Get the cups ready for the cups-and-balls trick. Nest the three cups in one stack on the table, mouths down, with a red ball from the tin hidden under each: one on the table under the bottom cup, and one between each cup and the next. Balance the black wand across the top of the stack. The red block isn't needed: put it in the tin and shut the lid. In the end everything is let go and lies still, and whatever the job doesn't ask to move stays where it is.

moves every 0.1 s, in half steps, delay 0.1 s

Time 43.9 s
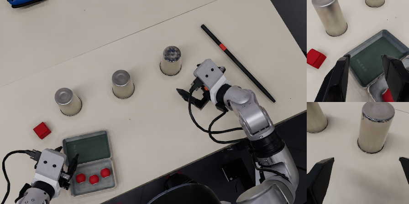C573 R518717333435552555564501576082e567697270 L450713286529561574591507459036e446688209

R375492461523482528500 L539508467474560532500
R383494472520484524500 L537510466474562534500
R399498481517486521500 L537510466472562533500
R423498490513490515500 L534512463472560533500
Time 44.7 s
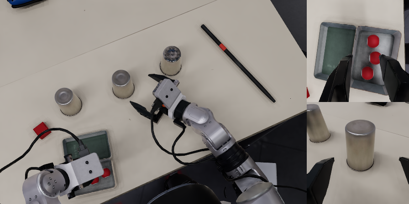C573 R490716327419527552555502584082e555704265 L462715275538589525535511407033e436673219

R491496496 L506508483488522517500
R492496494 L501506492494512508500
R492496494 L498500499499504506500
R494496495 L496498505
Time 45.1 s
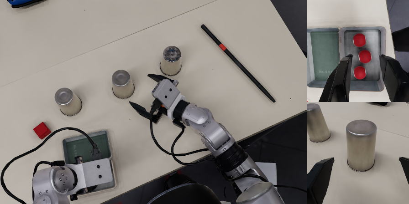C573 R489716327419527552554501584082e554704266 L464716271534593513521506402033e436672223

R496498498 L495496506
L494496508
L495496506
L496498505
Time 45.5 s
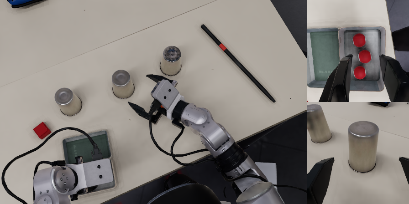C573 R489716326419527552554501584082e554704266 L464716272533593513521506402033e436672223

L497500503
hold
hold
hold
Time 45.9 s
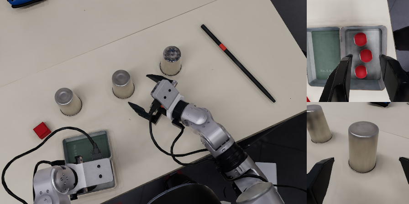C573 R489716326419527552554501584082e554704266 L464716272532594514521507402033e436673223

R482504510 L506520507
R465506519 L510542511502500501500
R452514529500500500488 L517562512
R448522532498500499488 L517572510502500501500
R457524527498500499493 L516564507
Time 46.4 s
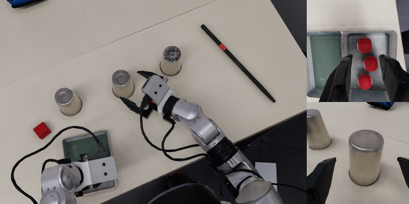C573 R482716330418526551553501585075e549703269 L466722274532593516521509403033e437676225

R469524521 L512554503
R484516512 L506530501
R493508506 L503516497
R499502502501500498460 L502506496499500502467
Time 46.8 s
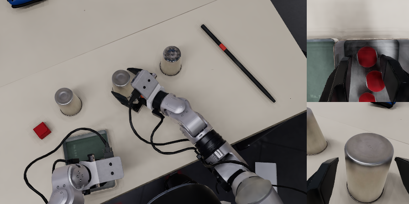C573 R477719333418527551554502584071e543702273 L468730275532593516521510403033e439681226

R500498500502500501460 L503504497498500499467
R498498499500500500460 L504502495498500499477
R498496499500500500460 L504502495498502499477
R500498500500500500460 L504502495498502499477
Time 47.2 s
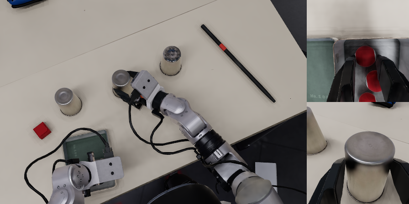C573 R477719333419527551554502584051e543702273 L468730276531594516521510403024e439681226

R498498499500500500460 L504502495
L503502497
L503502497
R500476500 L500478496
R500454500 L498454495
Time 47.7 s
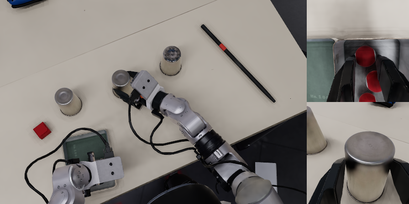C573 R477719333419527551554502584051e544702273 L468730275531594516521510403024e439680226

R526434496 L499436502
R555428494 L500430511503496499490
R594424485 L515444531501490494490
R615422477499498502490 L524456548500482491490
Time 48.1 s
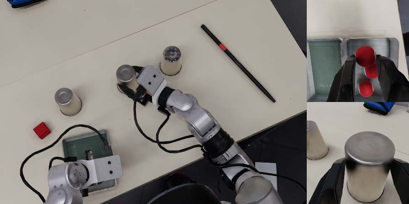C573 R483709333419527552554500584051e548701273 L468721276532594515521509403024e438677228

R616424475 L526474554498480490490
R608428478 L519490546494480493490
R582446484 L528500561495476491490
R561462490 L536504580496470489490
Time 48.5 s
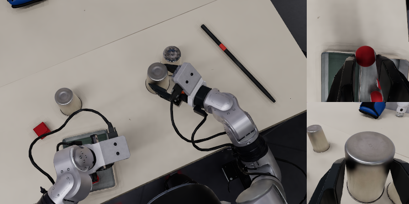C573 R501697329418527551553500585051e561700271 L474717284536592517530507405024e441678238

R535482496 L537512578496470489490
R522496501 L522518567494472493490
R510502502 L514522561497474497490
R510504502 L518522563500478496490
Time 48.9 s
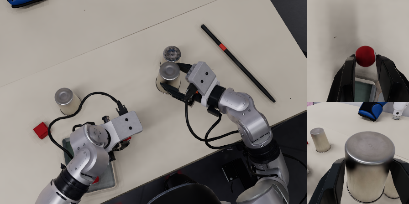C573 R506693328418525551553500585051e564699271 L483719296539590519544500410024e449682249

R509504504 L514536557500480496490
R509504504 L516544553502482496490
R507504503 L505542537503488499490
R505504502 L495540520503494499490
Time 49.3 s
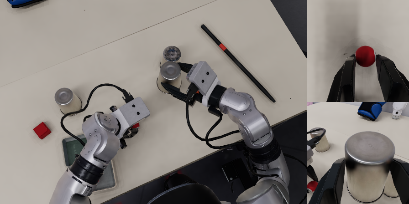C573 R507693328418526551553500585051e564699271 L487726304540589522552497415024e456684254

R504502502 L491522511
L498506510
L499494508
L499494508
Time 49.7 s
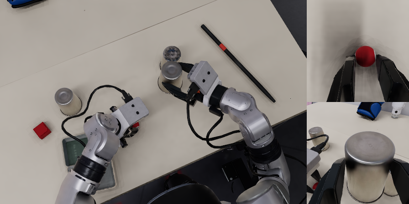C573 R507693328418526551553501585051e565699270 L487731305540589523554497416024e458686254

L499494506
L498494505
L498496505
L500496504
L500496504
L500496504
L499498502
hold
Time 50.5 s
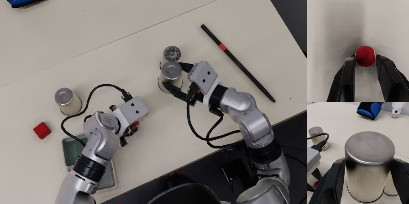C573 R507693328418526551553501585051e565699270 L486731306540589524554498416024e458686254

hold
hold
L500500500500500500517
L500500500499500502517
L501500498500500500514
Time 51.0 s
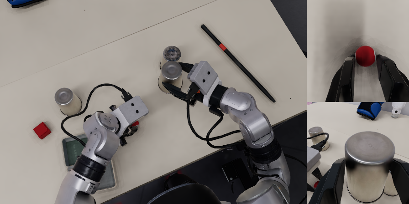C573 R507693328418526551553501585051e565699270 L486730306540589524554498416031e458686254

hold
hold
hold
hold
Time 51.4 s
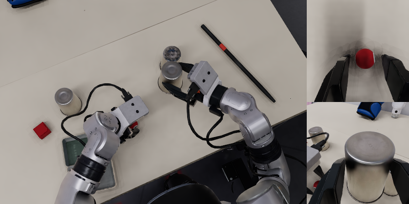C573 R507693328418526551553501585051e565699270 L486730306540589524554499416039e458686254

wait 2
L490482493
L481460489
L470450478497502501500
L472446470497506501500
R479512488500490500490 L457456439491518500494
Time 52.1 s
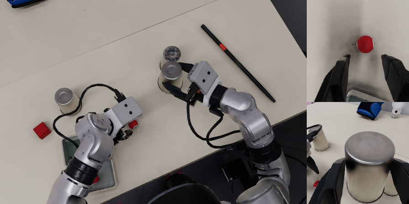C573 R507693328418526551553501585051e565699270 L481725304538590523554499416039e453683252

R459522475500480500490 L437464415486528502494
R420542453500462500490 L425470394483536503500
R395556440500452500490 L430476383481544503500
R388558437502450501490 L431480395484538502500
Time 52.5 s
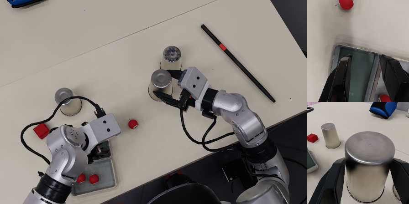C573 R499698323412527538540502591051e563699271 L468719288537593510542493410034e442677242

R397550441504452500490 L445480412486536498500e466444434
R423538452503464499490 L462482439490526498500e477448454
R444528464502474501490 L473488453490518498500
R468514479502486501490 L494498475495510496500
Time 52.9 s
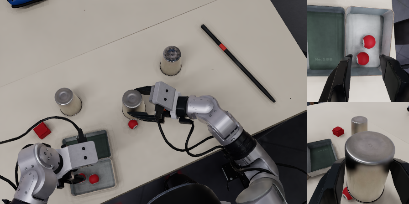C573 R484706314405527515517502599051e558700273 L457716273535594495525486404034e436668231

R483502490502492501490 L495498491
R491496496
R493494497
R495494498
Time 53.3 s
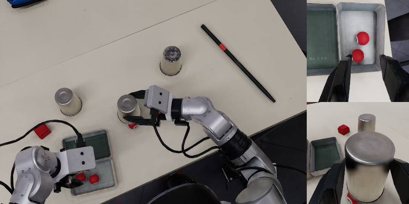C573 R481708312404527511512503599051e557700273 L456716272535593493521485403034e435667230

R495492498
R495494498
R496494498
R496498498
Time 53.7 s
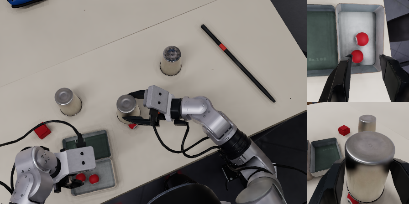C573 R481708312404527511512502599051e557700274 L456716271536593493522484404034e435667230

hold
hold
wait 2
R507512485 L507520499
R514526469 L516542498500502500500
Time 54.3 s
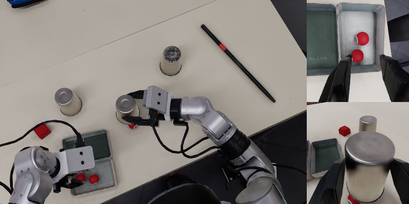C573 R481708311404527511512502599051e557700273 L456716271536593493522484404034e435668230

R514538469 L524562495
R510544478 L526570496
R504546491 L520560496e507518510
R502550495 L516548498e506512511
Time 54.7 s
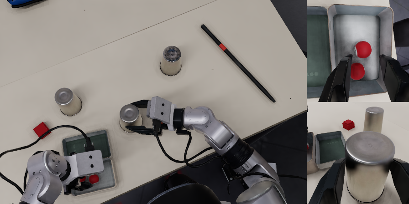C573 R483714307404526511512502599051e559702268 L460726271537592493521484404034e436672230

R502532496 L507528494
R502518496 L506514496
R503508497500500500525 L503504497498502499466
R503508497498500499525 L503504497498502499466
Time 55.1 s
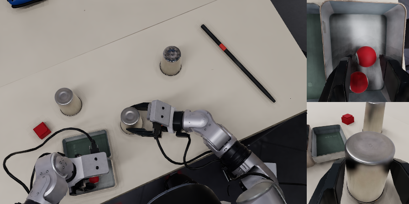C573 R483718307404526511512501599053e558703267 L461730271536593493522485404029e437673231

R502506496498500499521 L503502497498502499477
R503508497 L503502499498502499477
R503508497 L503502499498502499477
R501506498
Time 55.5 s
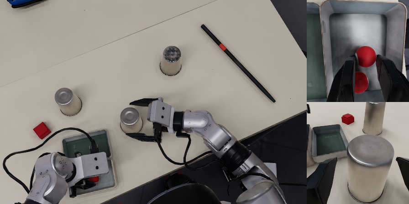C573 R483718307404526511512501599075e558703267 L461730271536593493521484404024e437673231

R501504498
hold
hold
R521492498 L500478500
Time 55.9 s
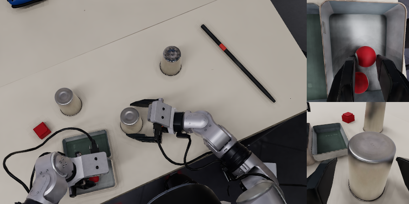C573 R483719307404526511512502599075e559703266 L461730271536593493521484404024e437673231

R542488495 L498454499
R558480498 L500434504503500499490
R560474498501502503500 L502428514505496498490
R562476528501520503507 L523430546510486492490
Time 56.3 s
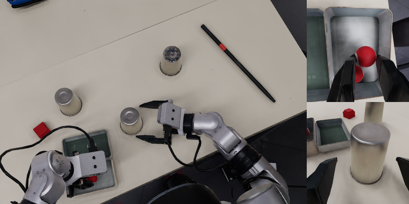C573 R490718306405528511512501599075e563702264 L461724271536593492521484404024e436670232

R564480553501536503507 L541430575516474488490
R570486584503554503500 L558432605523462482490
R578490601502564501500 L563434618526456481490
R580494610501572503500 L557440611524456480490e530504566
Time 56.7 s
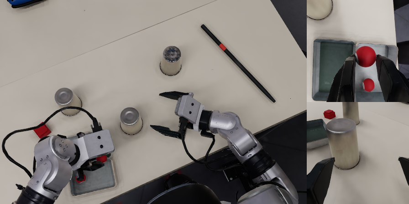C573 R501716315409527532533501594081e567701260 L470713284544590506533490406024e438669239

R580496610499572502500 L545446599523460484490
R572498598500564500500 L527460571516468490490
R566500587501558498500 L521468556512478492490
R549502562501542498500 L503478532508486497490
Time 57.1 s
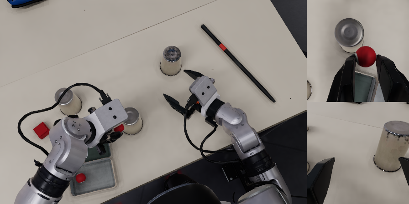C573 R513715332428526565567502574081e565702260 L479706299548584525551496414024e443671248

R537502545501530498500 L501484518505494498490
R523502526501516498500 L496486509
R512500512501508498500 L497488507
R506498505 L499486508
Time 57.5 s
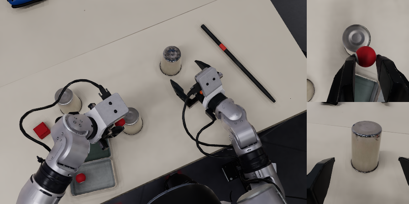C573 R518716339440526575578502562081e562703261 L480705301548583527554497416024e444671250

R503496503 L499486508
R503496503 L499490506
R503496503 L499496502
R501496503
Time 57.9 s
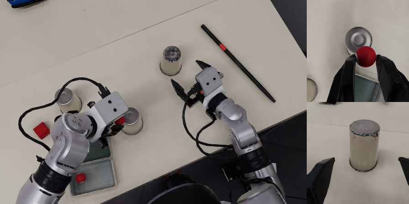C573 R519716339441527576579502561081e562703261 L479704302548583529554498416024e444670250

R501496503
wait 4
R486502516 L512506512
R473506532 L523512521
R461516544498500499489 L529522528
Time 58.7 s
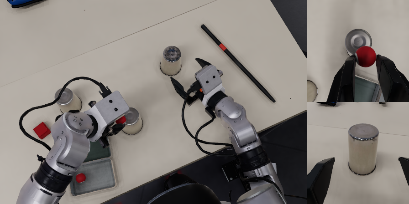C573 R518715341441525576579501561081e561703263 L481704303549582529554498416024e445671251

R458528545496500500489 L523530528
R466528537496500498493 L513532519
R473526530 L503530512
R485518515 L498522505
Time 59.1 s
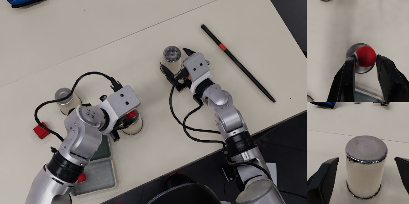C573 R511717349441526576579501561070e555702270 L485708307549582529554498416024e449673255

R491512505 L499514502
R495506498497498501460 L498508499499500502517
R495502498499498502460 L498506499499500502517
R495502498499498502460 L499506497500500500514
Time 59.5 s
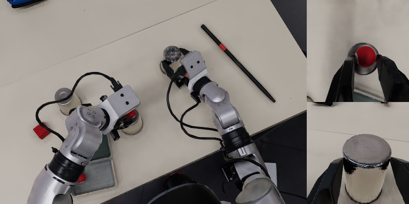C573 R510719351441527576579501561053e554702272 L485709307549582529554498416031e449673255

R495502498500498500460 L499506497
R495502498498498499460 L500504500
R496502498498500499460
hold
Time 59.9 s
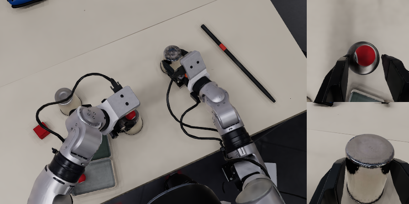C573 R510719351441526576579501561050e554702272 L485710307549582529554498416039e449674255

hold
hold
R498482499 L490484493
R498462499 L480468487
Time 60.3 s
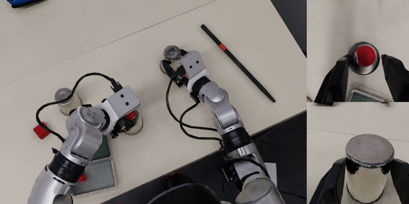C573 R510719351441527576579501561050e554702272 L485710307548582529554498416039e449673254

R488442488502492501490 L472458479499500502500
R477430479504484502490 L478458475499504502500
R451420454503468503490 L462480452497510512494
R430418431501454503490 L447500432495518520494
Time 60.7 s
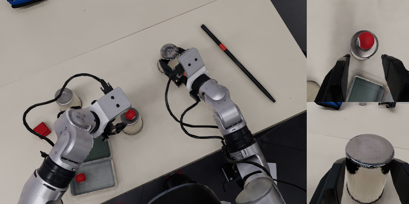C573 R507711348437528572575500566050e555701273 L479704304546584530554500416038e445670251

R416416414501444503490 L433522411492526532500
R413420406502440501490 L430536398491532535500
R417430397500440500490 L426540397491532540500
R424438391500440500490 L426542397492532538500
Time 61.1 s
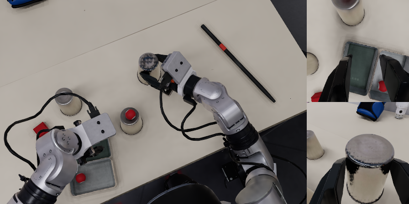C573 R492697333416527548550500587050e556698277 L466707289532592521543505410034e438665239

R442454395499446502490 L437536410492530533500
R460468403500452500490 L445532423493526530500
R478482427500466500490 L463524446495520520500
R489488447500476500490 L471518458495514515500
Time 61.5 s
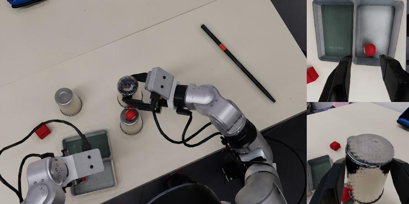C573 R482689316406527519520501598050e555695281 L454713273516598513526508404034e434661227

R495492472499488502490 L487510479497508507500
R500494491 L494506489
R502496501 L499506493
R503496503 L498504495
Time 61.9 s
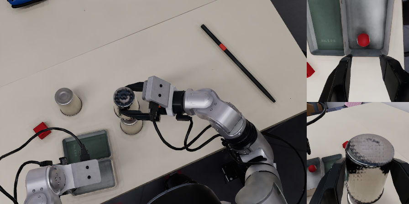C573 R481688310404527511512501599050e555695282 L452714270512599511521509403034e434659223

R503496503 L498504495
R503496503 L497502497
R502496505 L497502497
R502498505
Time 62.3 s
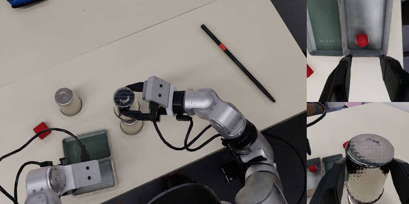C573 R481688310404527511512501599050e555695282 L452715270512599511521508403034e434659223

hold
hold
hold
hold
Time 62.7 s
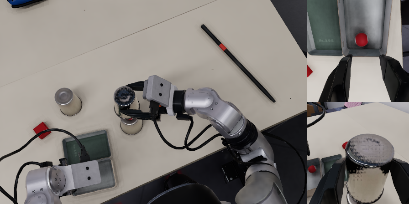C573 R481688311404526512512501599050e556695281 L451715270512599510521508403034e434660223

hold
R505512489 L503522503
R510524478 L506544507503500499500
R508534477 L508564512
R502534481 L505570513
R500538491 L505562513
